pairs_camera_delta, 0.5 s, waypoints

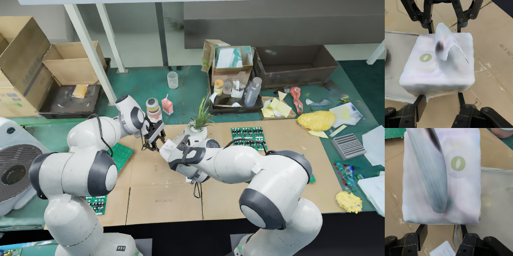R -58 177 1175, -40 28 87, 55 -69 47, 50. L -167 103 1191, 41 67 62, -53 73 -44, 50. Camera 1210, 0 -56 -83

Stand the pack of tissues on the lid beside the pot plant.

R: position x=+37 y=-47 z=+36 rotation rx=+1.2 ry=+3.7 rz=+7.4 grip=-1 | L: position x=+73 y=-29 z=+53 rotation rx=-3.5 ry=+5.7 rz=+7.4 grip=+1
